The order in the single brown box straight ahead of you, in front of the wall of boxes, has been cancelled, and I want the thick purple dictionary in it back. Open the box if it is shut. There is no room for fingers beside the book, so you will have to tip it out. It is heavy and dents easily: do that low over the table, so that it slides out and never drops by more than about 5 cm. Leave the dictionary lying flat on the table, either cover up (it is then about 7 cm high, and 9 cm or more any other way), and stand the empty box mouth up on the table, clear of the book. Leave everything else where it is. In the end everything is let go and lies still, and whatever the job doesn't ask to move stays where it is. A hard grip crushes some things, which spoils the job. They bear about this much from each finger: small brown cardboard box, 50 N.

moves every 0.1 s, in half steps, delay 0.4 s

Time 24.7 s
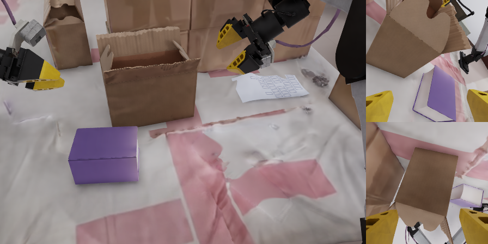C543 R525591397426567496530528409067 L440590368594533505528431433081

hold
hold
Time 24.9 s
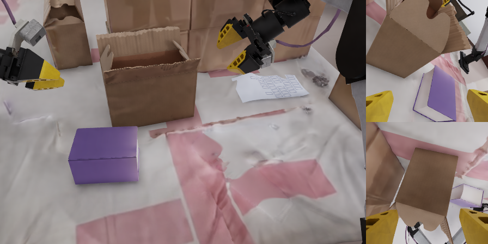C543 R525591397426567497529528409067 L440590368594533505528432433081

hold
hold
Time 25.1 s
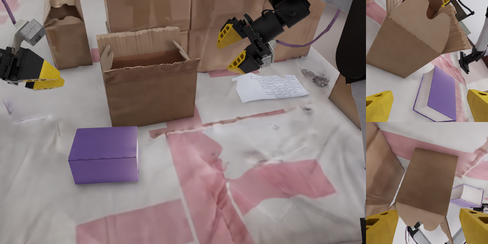C543 R525591397426567497529528409067 L440590368594533505528432433081

hold
hold
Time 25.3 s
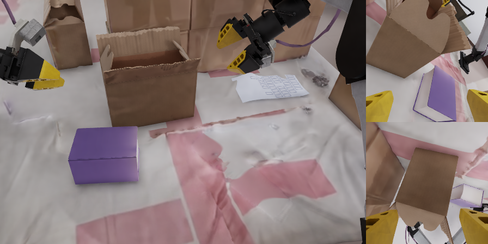C543 R525590397425567497529528409067 L440590368594533505528432433081

hold
hold
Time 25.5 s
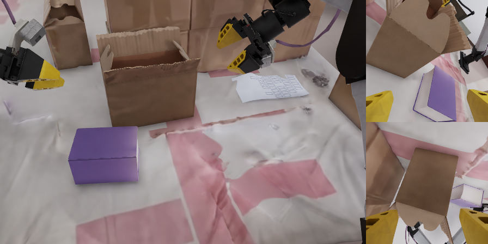C543 R525590397425567497529528409067 L440590368594533505528432433081

hold
hold
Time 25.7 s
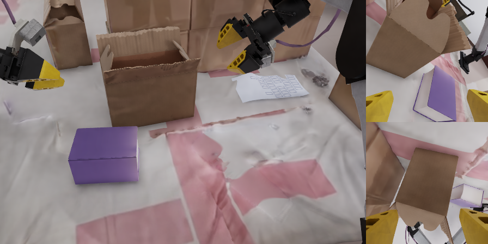C543 R525590397425567497529528409067 L440590368594533505528432433081

hold
hold
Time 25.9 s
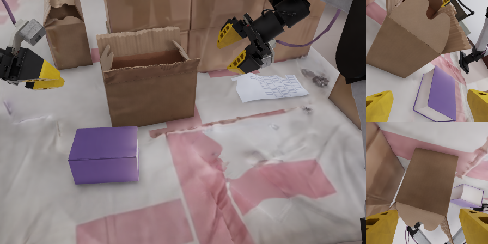C543 R525590397425567497529528409067 L440590368594533505528432433081

done
